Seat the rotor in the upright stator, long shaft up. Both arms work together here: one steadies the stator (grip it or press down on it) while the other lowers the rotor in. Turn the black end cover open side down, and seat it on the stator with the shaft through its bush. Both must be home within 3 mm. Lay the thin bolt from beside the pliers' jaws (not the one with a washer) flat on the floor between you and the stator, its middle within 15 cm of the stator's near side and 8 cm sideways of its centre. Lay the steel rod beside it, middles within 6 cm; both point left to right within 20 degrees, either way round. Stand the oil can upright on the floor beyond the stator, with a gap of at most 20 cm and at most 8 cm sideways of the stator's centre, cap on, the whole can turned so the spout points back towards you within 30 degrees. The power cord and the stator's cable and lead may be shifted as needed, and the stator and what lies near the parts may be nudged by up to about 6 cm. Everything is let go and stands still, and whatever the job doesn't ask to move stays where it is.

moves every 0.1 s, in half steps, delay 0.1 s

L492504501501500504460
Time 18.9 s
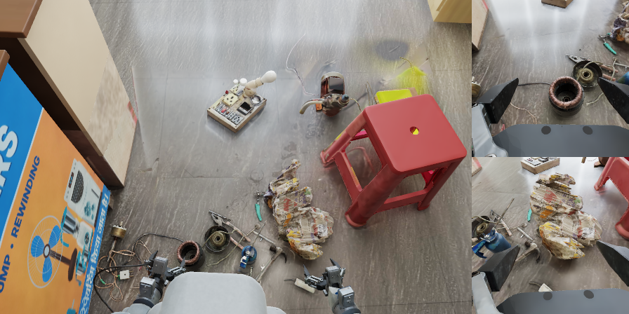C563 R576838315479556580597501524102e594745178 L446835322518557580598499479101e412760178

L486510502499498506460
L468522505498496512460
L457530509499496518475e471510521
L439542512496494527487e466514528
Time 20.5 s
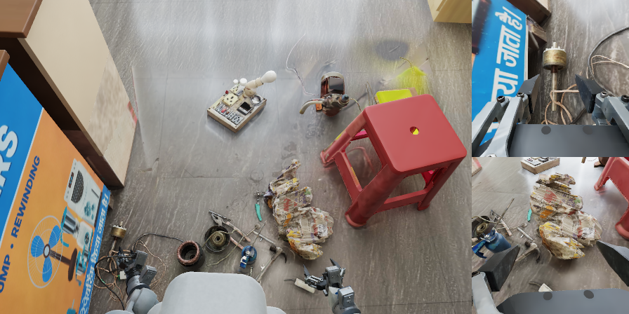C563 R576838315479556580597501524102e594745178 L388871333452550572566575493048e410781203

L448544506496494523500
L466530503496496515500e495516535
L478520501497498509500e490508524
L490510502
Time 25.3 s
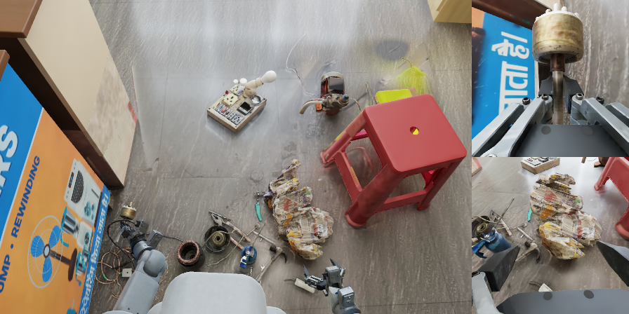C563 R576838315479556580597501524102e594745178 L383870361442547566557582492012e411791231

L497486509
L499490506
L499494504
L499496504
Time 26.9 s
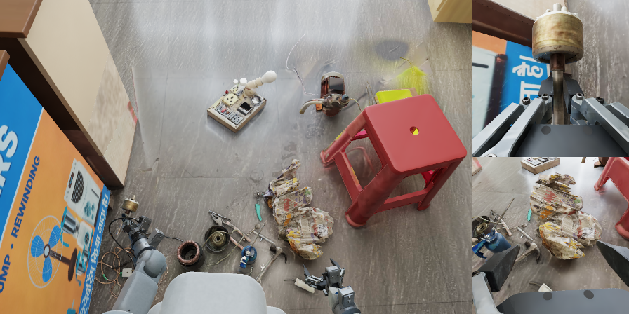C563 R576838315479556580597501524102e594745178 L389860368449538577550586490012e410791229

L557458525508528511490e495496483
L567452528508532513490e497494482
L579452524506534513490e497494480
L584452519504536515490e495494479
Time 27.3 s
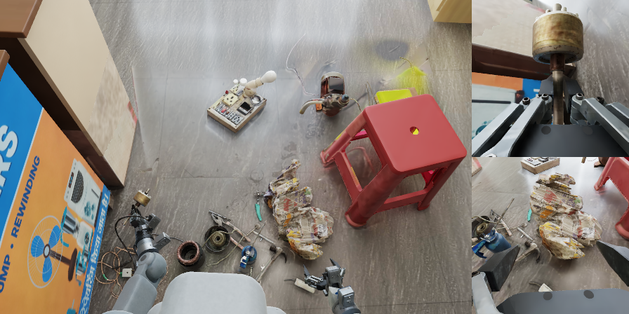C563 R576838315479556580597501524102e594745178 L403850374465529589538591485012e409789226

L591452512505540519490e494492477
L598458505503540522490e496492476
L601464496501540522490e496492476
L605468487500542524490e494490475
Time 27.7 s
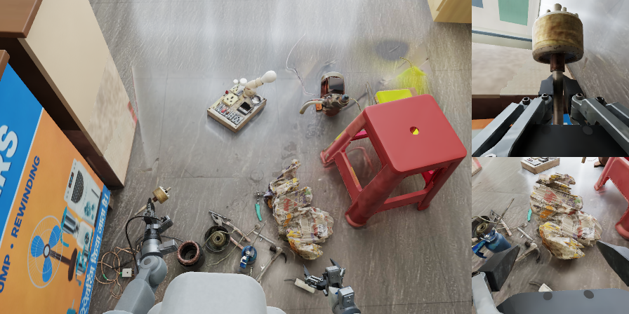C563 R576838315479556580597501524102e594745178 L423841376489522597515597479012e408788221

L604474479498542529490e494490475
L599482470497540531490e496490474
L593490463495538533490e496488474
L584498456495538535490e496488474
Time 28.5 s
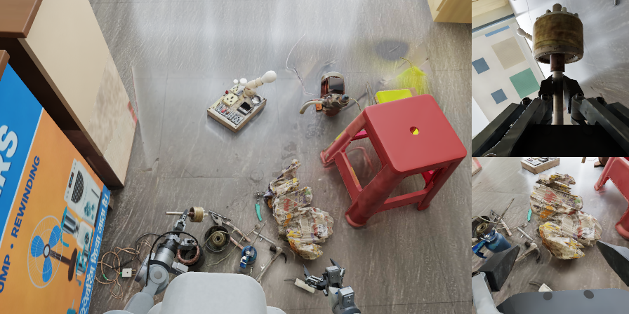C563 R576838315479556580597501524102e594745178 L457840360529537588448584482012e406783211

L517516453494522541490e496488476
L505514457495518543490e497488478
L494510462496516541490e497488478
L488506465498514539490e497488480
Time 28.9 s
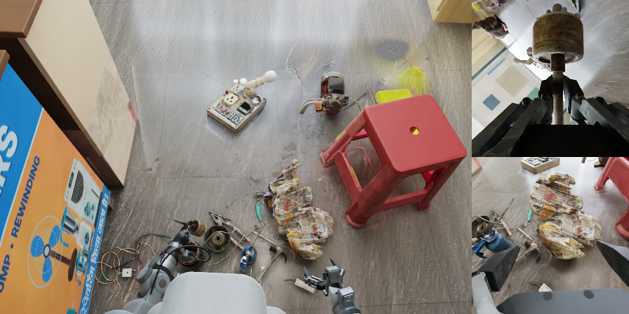C563 R576838315479556580597501524102e594745178 L458845351529550582421560491012e405781207

L477504471498510539490e497488480
L472500476498508537490e497488482
L471494480499506533490e497490484
L469492485503502530490e497490484
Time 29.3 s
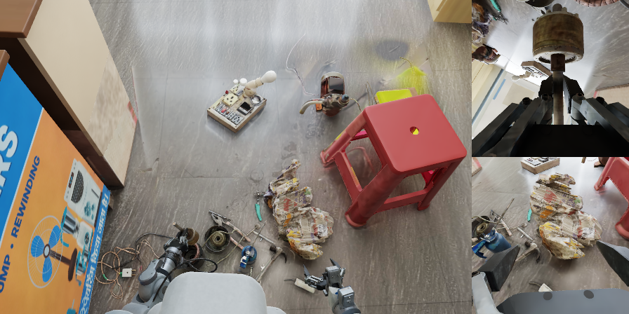C563 R576838315479556580597501524102e594745178 L452846345520559579406535498012e404778204

L470490487502502526490e498490486
L476490488501502522490e498492488
L477488494503498518490e501494492
L483490495502498512490e501496494
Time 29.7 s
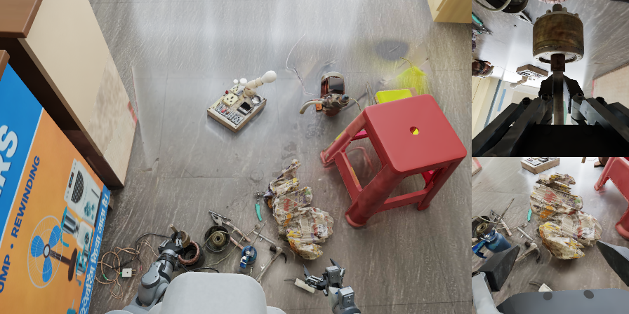C563 R576838315479556580597501524102e594745178 L446844344510560579401516500012e403777202

L493496495e501498496
L496496499e502498498
L496496501
hold
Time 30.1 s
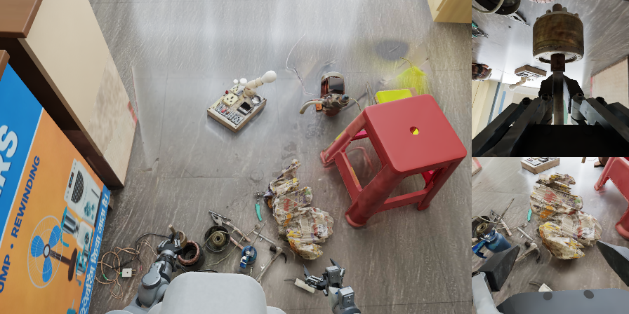C563 R576838315479556580597501524102e594745178 L445844343509561579401514501012e403777202

hold
hold
hold
hold
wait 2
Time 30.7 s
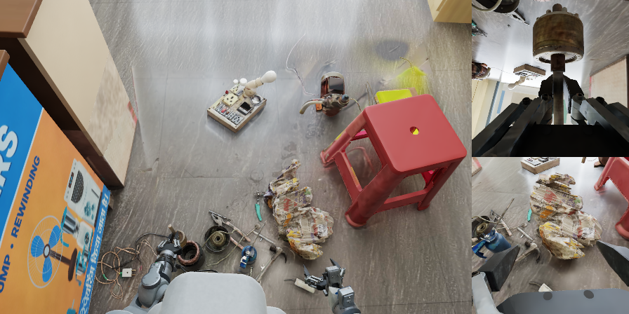C563 R576838315479556580597501524102e595745179 L445844343509560579401515500012e403776201

R488500502500494500500 L502502498
R474500502500490500500 L503502495
R446502504498478498500 L507504491
R422502506498468498500 L506504489
R393500513498458498500 L510504486e486494502
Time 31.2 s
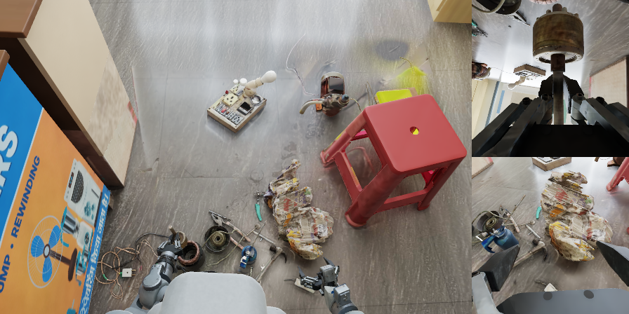C563 R566839316468557576592501538102e599746184 L446844342509560579401515500012e403776201

R372502512497450496500 L512506484e482492503
R357498515497442496500 L515508481
R353500515497440496500 L515510481500498500490
R355504521497444496500 L510512484
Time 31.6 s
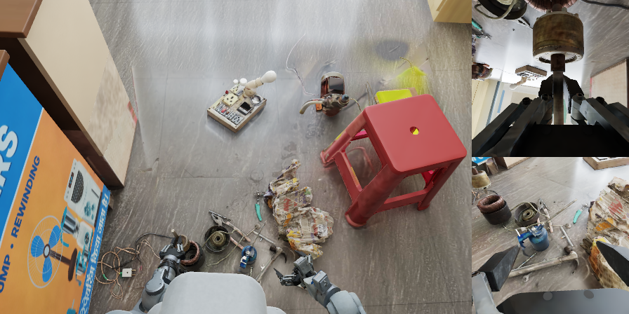C563 R537840318443561556570500571102e607753200 L448845338508560580401515499012e401775200

R360512522495446495500 L508514487e485496506
R364516526493450493500 L504518489e480496511
R367518531493454491500 L503518495
R370524533490456489500 L504516497
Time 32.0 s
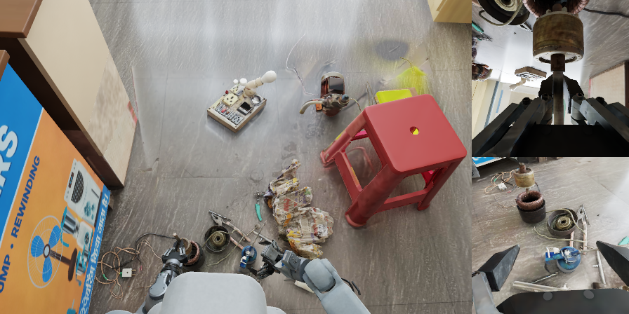C563 R509843321431567528539502592102e605768226 L450847336508560580401515498012e401775201

R374528536490458489500 L500518498
R380532537490462489500 L502518500
R386538534490464489500 L502518500e486502516
R399546528492470489500 L502516500e484502517
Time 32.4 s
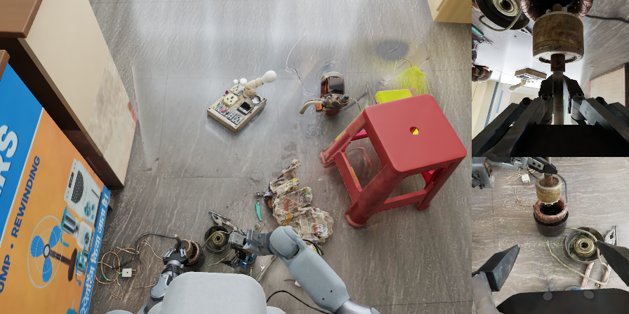C563 R483850327432573503511507599102e591780254 L451850336508560580401515498012e401775201

R414554522493476491500 L500516500
R433560511495484493500 L500514500
R448564506497490494500 L500512500
R465558499 L500508502
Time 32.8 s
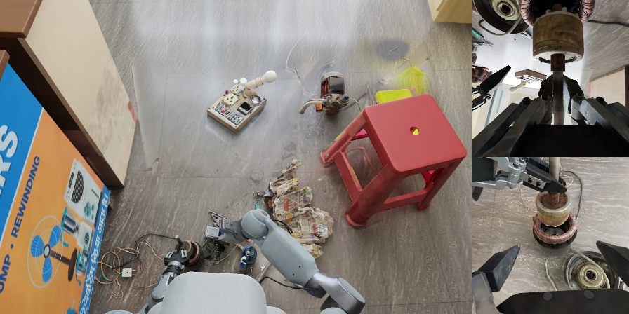C563 R467860330435576491498510599102e576784270 L451853335508560580401515498012e399775203

R478548499 L500506502e488500512
R488534500 L498504502e486500512
R491524497
R495512497
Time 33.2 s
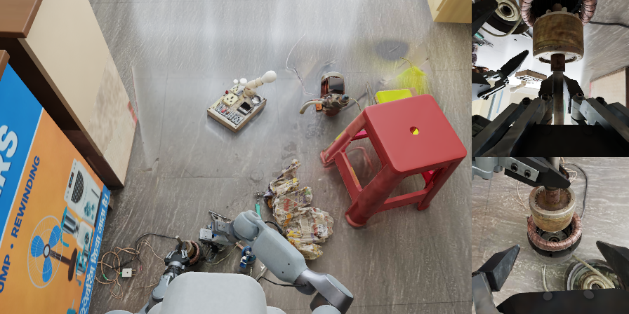C563 R464867330436576491498510599102e571786272 L451853336508560580401515498012e398775204

R499506496
hold
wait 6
R494506499
R489512498
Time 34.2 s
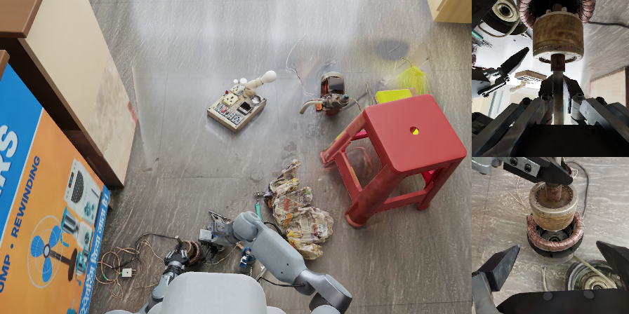C563 R463868330436576491498510599102e569786272 L451853336508560580401515498012e398775205

R483522495 L502500502
R479530495
R479530493
R481528495498502500500 L502500502500500498490
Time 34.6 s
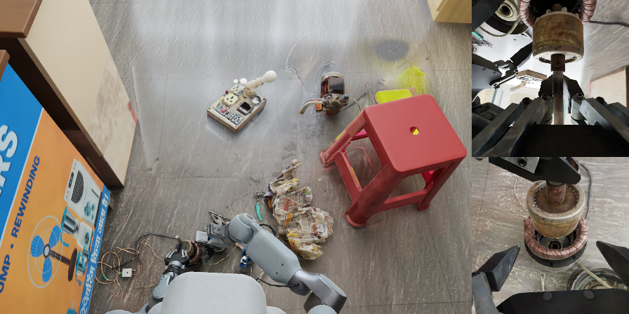C563 R459873329436576491498510599102e566787272 L451853336508560580401515499012e398775205

R489520498498502500486
R498510498498500500486e503494516
R500504500498500500490e509490517 L500502502e491500507
R504502501 L500504502e491500509
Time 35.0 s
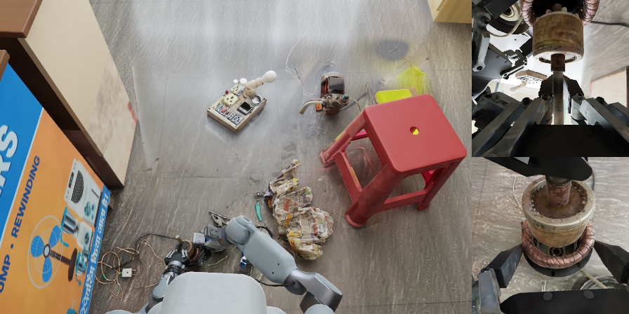C563 R457875328435575490499511599093e564787273 L451853336508560580401515498012e398776205

R504502501 L504514499
R506502501 L506526497
R506502501500500498506 L506530497
R504502501 L504528497
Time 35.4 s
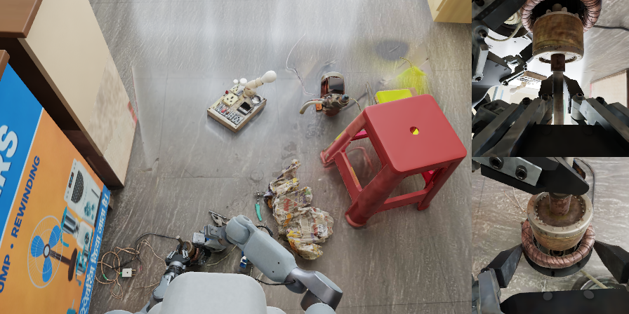C563 R457875328435576490498512599092e564787274 L452857336508560580401515499012e398776206

R504502501 L502514500
Re507494507 L502506500
Re507494507
hold
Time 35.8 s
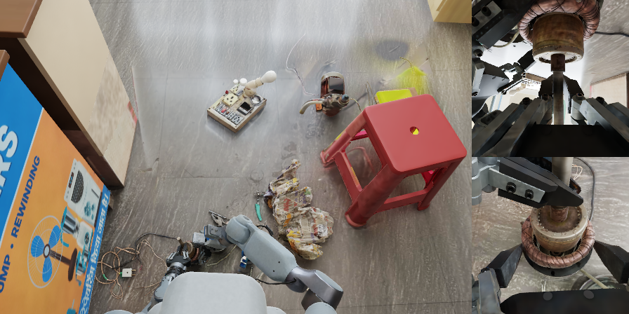C563 R457876328436576490498512599092e565786275 L452859336508560580401515498012e399777207

hold
hold
hold
hold
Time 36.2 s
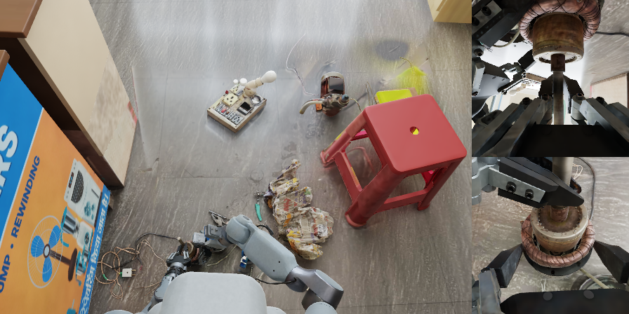C563 R457876328436576490498512599092e565786275 L452859336508560580401516499012e399777207

hold
L503504495502500498490
L505508493
L503512491
L503514491
L503514495
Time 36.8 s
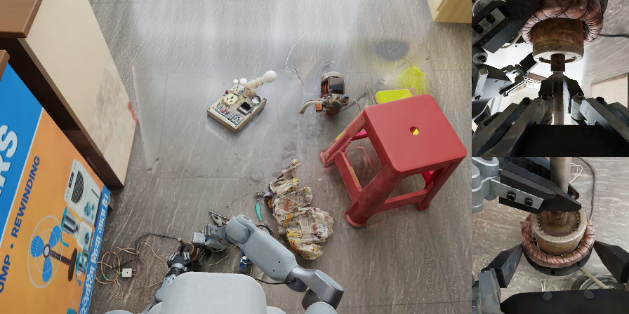C563 R457876328436576490498512599092e565786275 L453861335509559580401517499012e399777207

L503514495
L502512498
L502512500
L504512499e494502511
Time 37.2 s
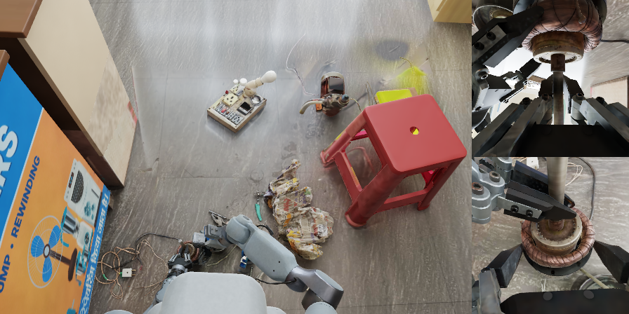C563 R457876328436576490498512599092e565786275 L453863335509559580401517499012e400778207

L504512499e494502511
L502514500
L500514498
L503518495
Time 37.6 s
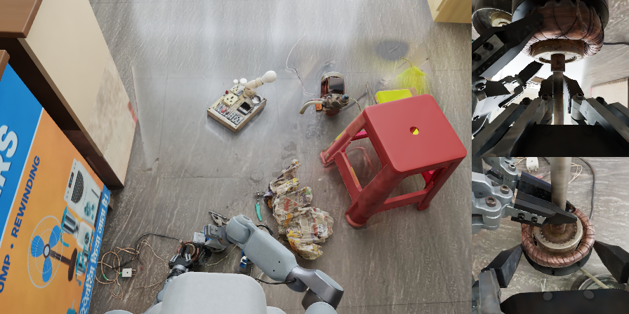C563 R458876328436576490499512599092e565786275 L453866335509559580401516499012e400779209

L506516497
L504512497
L504512497
L504514497
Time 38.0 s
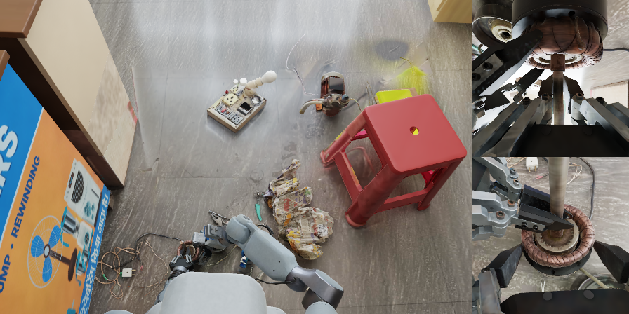C563 R458876328436576490499512599092e565786275 L454868335509559580401516499012e401779209

L504510497
L504508499
L504508499e493502509
L504508499e492500511
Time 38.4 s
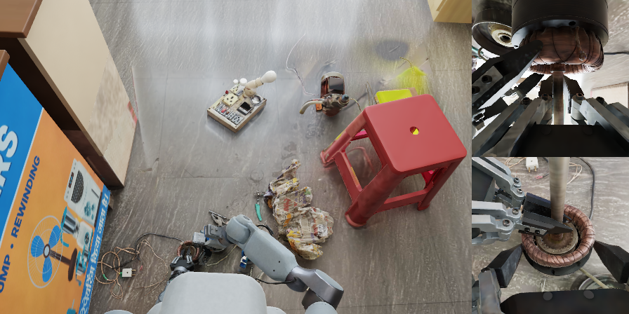C563 R458876328436576490499512599092e565786275 L454870334509559580401517498012e401780210

L504508499
L504508499
L504508497
L504506497
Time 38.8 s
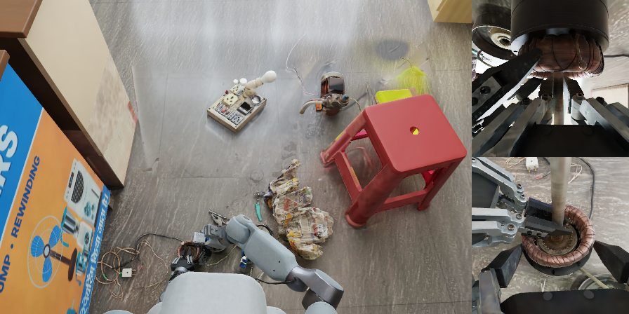C563 R458876328436576490499512599092e565786275 L454872334509559580401516499012e400780211

L504506499
L506510497
L500500500
L500500500500500500490
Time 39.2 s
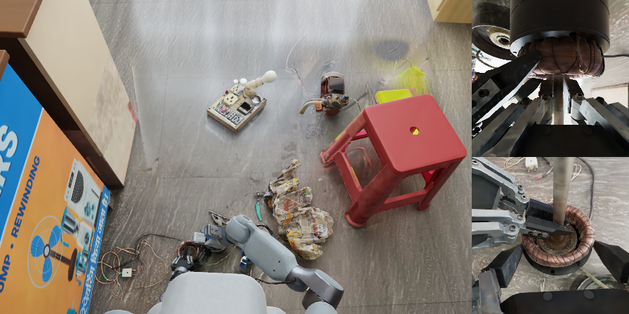C563 R458876329436576491499511599092e565786275 L454872335509558581401516498012e401781211

hold
hold
hold
hold
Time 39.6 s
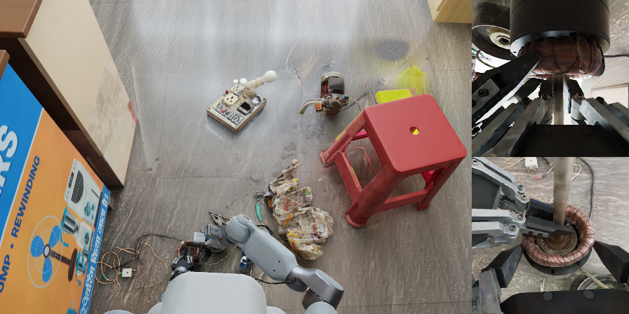C563 R458876329436576491499511599092e565786275 L454872335508558581401516498012e401781211

L500500498500500500516
L500500498500500500516
L501504496498500500513
L497510494
L497508494
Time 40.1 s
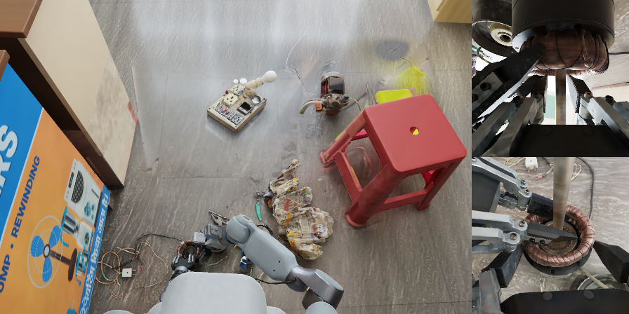C563 R458876329436576490499511599092e565786275 L455871335509558581401517499026e401781211

L497506496
L497506496
L497504496
hold
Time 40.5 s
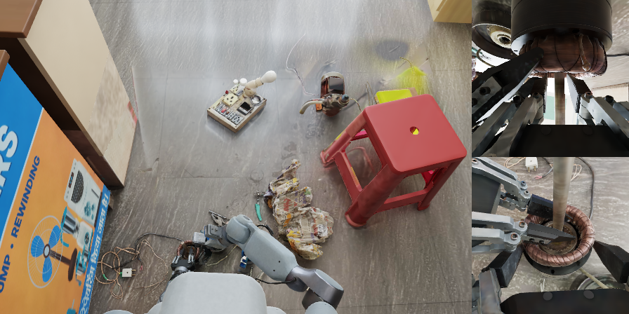C563 R458876329436576490499511599092e565786275 L455872335508558581401517498026e401781211

R500500498500500500514 L498496490
R500500498500500500510 L499490484
R504490501502500500507 L499474466
R511480508 L497462454502500498500
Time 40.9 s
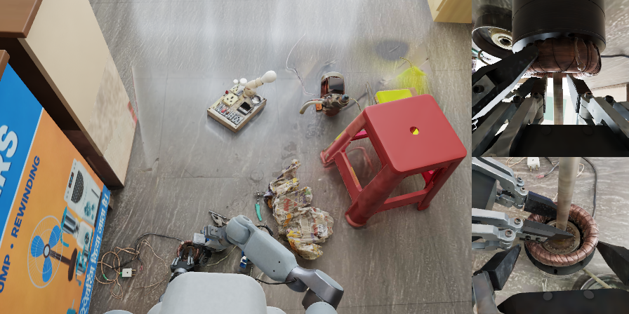C563 R458876327436576490498512599101e567786275 L454870332508559581401516498026e399778208

R526462512 L491458457501490484500
R537450518504502497500 L487456468500480474500
R548462533512506484460 L479454485502470459500
R551478543520508475460e534482511 L477454494502462449500
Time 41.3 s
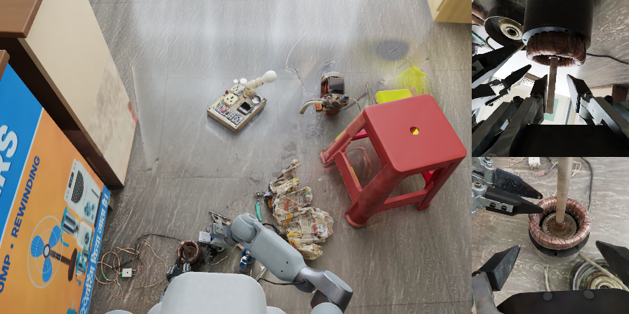C563 R467870330441581493501510600091e572784274 L451862324508557582408535485026e398772200

R554500546525510466460 L469456499502458447500
R559516551528512457466 L471456498501458445500
R545520543524510462478 L469456499502458447500
R529524528518514473489e393566399 L470454501502458447500
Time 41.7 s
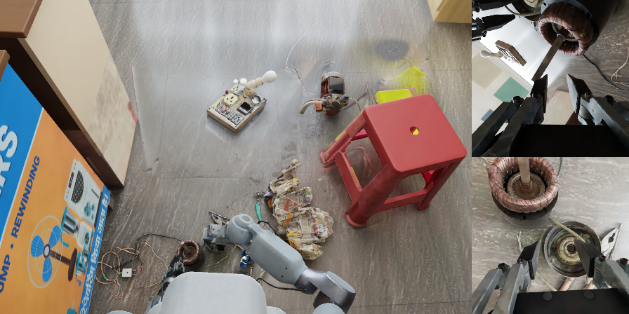C563 R480873340467593512506489599040e570786270 L446854324505555584438567460026e402768192

R523524517510512484500e429538434 L472456500502460447500
R509520503501508496500 L470456501502462451500
R508508511 L478468499501472465500
R501502506 L486476500501482478500
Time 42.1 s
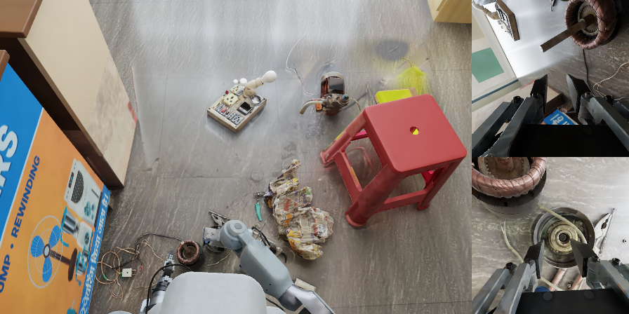C563 R483877341475595518510484598038e559793260 L441847323502554584476582448026e408765185

R499498506 L492486501502492489500
R499498506e487504494 L496492503e490498504
R499498506e487504494 Le489500506
R499498504
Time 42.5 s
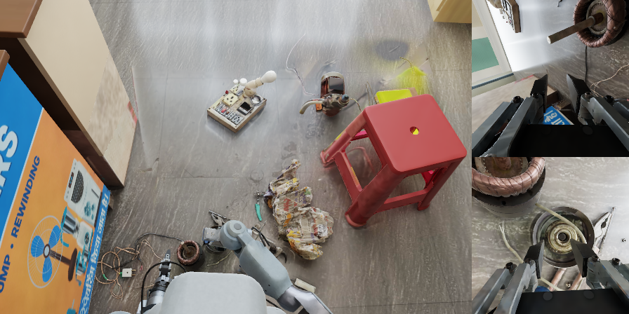C563 R483877342475595518511484598038e558793260 L440845323501553585482584448026e409764183

R501498506
R501500506
R501498504
hold
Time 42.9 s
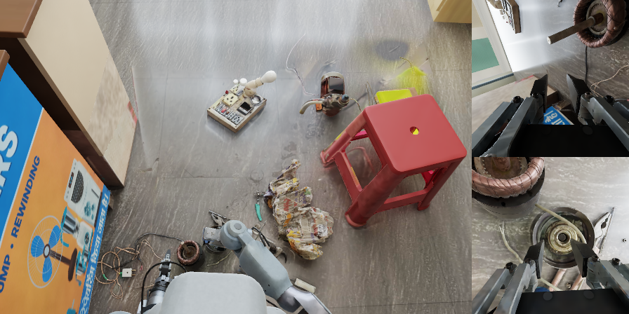C563 R483877342475595518511484598038e557793259 L440845323501553585482584448026e408764184

hold
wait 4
R496520501
R492542501
R500554500
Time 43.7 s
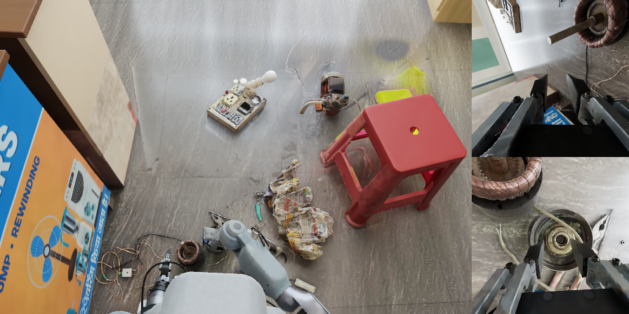C563 R482880343474595519511483598038e556793259 L440845324501553585482584448026e408764184

R508556501
R511538506498500498530
R507522509498500498530
R505506519500500500521
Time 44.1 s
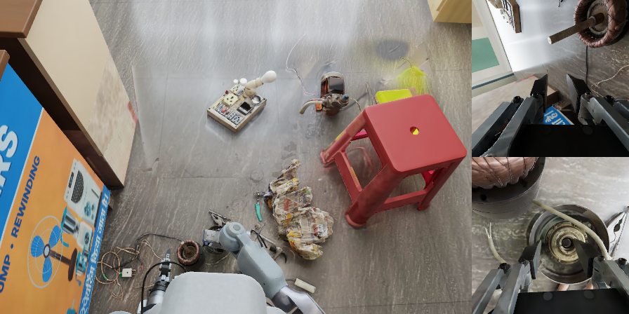C563 R483888343475595518510484598062e553794260 L440845324501553585482584448026e408764184

R504500524500502500506
R507508521
R504518515
R508524511
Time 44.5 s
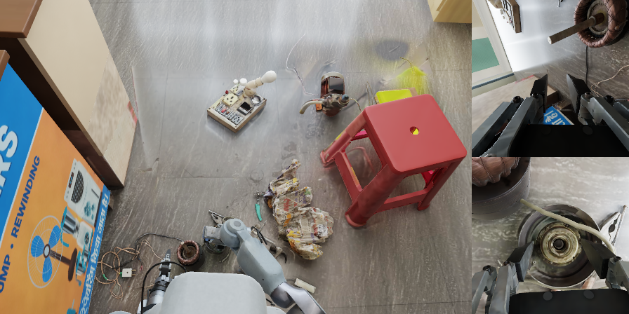C563 R483889347475595518511484598067e552793262 L440845324501553585482584448026e408764184

R507522507
R505512505500500500460
R503504504500500500460
R505502503502500498460
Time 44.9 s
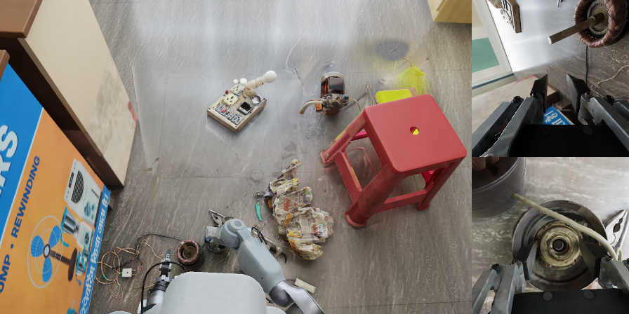C563 R483892347474595518511484598054e551793263 L440845324501553585482584448026e408764184

R504504501500500498460
R504504501500500498460
R504504501500500500460
R504504499
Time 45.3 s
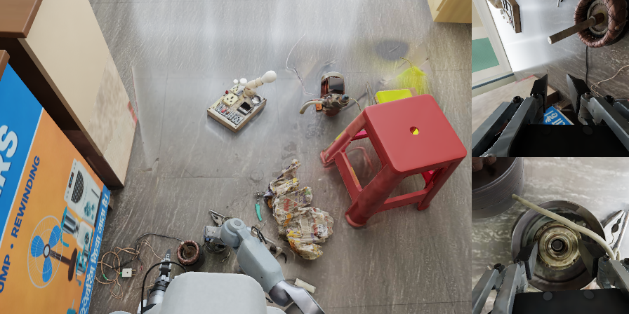C563 R483892348474595518510484598054e550793263 L440845324501553585482584448026e408764184

R506502499
R506502499
R506502499
R506502499
R506502499
R504502499
R504502499
R506500497497502496490
R507498495495502497490
R506490489489502494490
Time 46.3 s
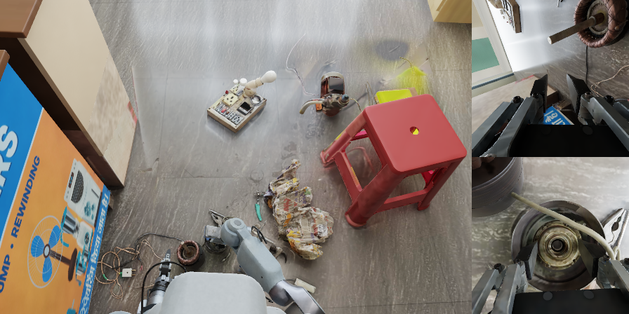C563 R484892347476596517511485598054e551793264 L440845324501553585482584448026e408764184

R505482483485502492490
R505476481485502492490
R506472477485502492490 L502500500499498496500e489500506
R508466474487502494490 L509498503498496486523e489500506
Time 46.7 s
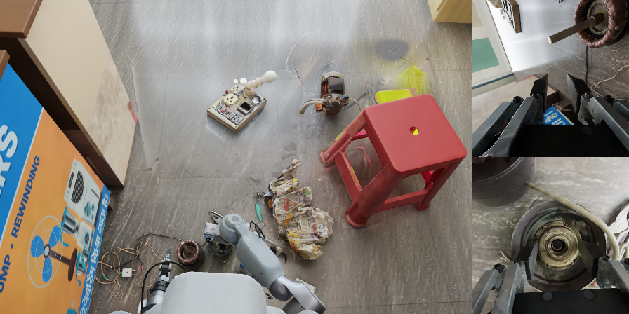C563 R488889341483598504513498599054e551792266 L440845323501553585484584448026e408764184

R510462472491502495490 L515494508499496478523
R504452477501496506490 L518488513499494466516
R492444477508492515490 L521486515497492456505
R491428497520482521490 L521482519496490452500
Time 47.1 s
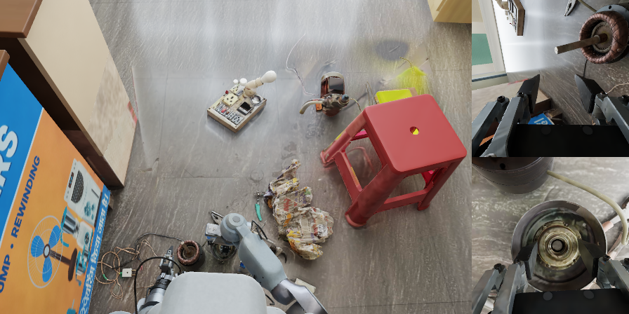C563 R492882335483599502511499599054e556793261 L446844325511553584507584446049e408765184

R481416509527476530490 L521484519496488450500
R477410520534474535490 L523484519496488450500
R477412522536472537490 L523486517496490450500e497508509
R477420524536472537490 L521488517496490450500e492510513
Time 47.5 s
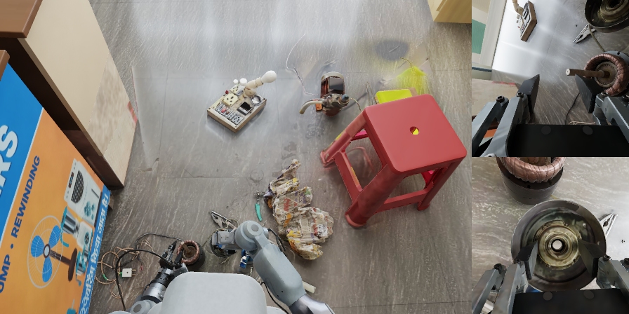C563 R488867338459590517494479597054e568792251 L452839329525548584542573446049e411766184

R480428527536472535490 L521490517496490452500
R479438532536472535490e548484484 L523492517494490450500
R477444536536472535490e540484498 L523492515494490450500
R481452535534472533490 L521490517496490450500e497514517
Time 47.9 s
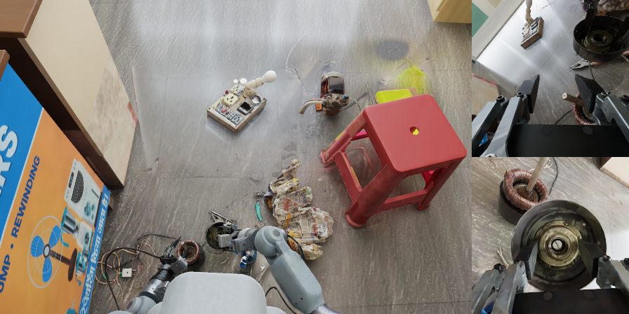C563 R483854344433569526483451585054e577790246 L458835333535539585569550448049e412769187

R482454537534472533490 L523492515494490450500e489514520
R482454539534472535490 L525496514494492450500
R482456539534474535490 L528494514496492448500
R484458541532474533490 L525494514494490450500
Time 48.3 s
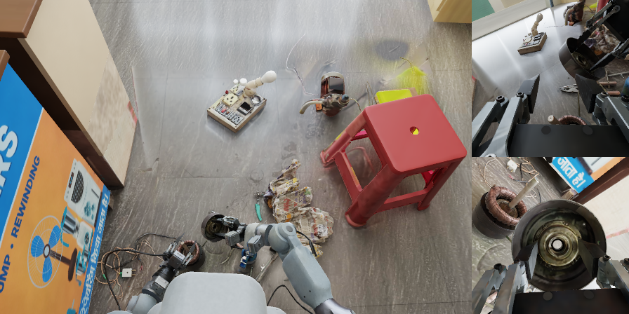C563 R478844350413543524482427565054e582786253 L463831336542526587586518452049e413772190

R480456538532472533490e551442630 L525494514494490450500e497516521
R480458540532474533490e593364716 L525494514495492454500e486514525
R493468530533470529490e550316767 L524500510494494462500
R503478522528472524490e490326747 L517500505496496474500
